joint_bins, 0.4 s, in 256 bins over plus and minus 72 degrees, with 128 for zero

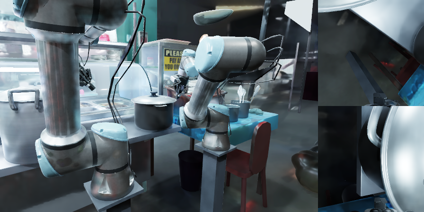R joints 58 -135 141 -121 -83 61, 335 -318 245, 43 -13 -89, 90 0 43, 0. L joints 86 -106 109 -83 -127 149, 334 249 341, -18 -59 -79, 54 -73 42, 0. Camera -565 521 429, 78 -59 -20, -60 -80 0

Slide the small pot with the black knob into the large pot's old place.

118 145 138 106 125 115 0 124 129 142 156 86 175 105
